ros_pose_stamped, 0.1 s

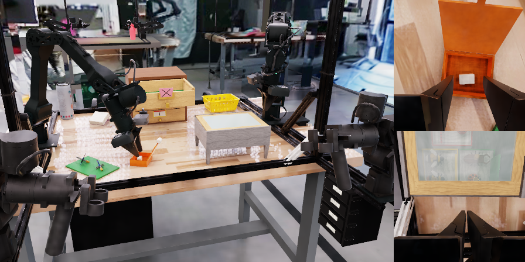R -226 -311 155, 1 13 -99, 100 -5 0, 0. L -217 130 40, -13 -35 -93, -94 34 0, 34. Camera -1255 228 503, 90 -26 -36, -27 -96 0
right_pose: {position: {x: -0.2264, y: -0.3109, z: 0.1551}, orientation: {x: -0.723, y: -0.687, z: -0.048, w: 0.047}}
right_gripper: {position: 0.0000}
left_pose: {position: {x: -0.2169, y: 0.1299, z: 0.0399}, orientation: {x: 0.564, y: -0.803, z: 0.111, w: 0.156}}
left_gripper: {position: 0.0339}

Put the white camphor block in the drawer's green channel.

left_pose: {position: {x: -0.2171, y: 0.1297, z: 0.0340}, orientation: {x: 0.565, y: -0.802, z: 0.111, w: 0.156}}
left_gripper: {position: 0.0344}
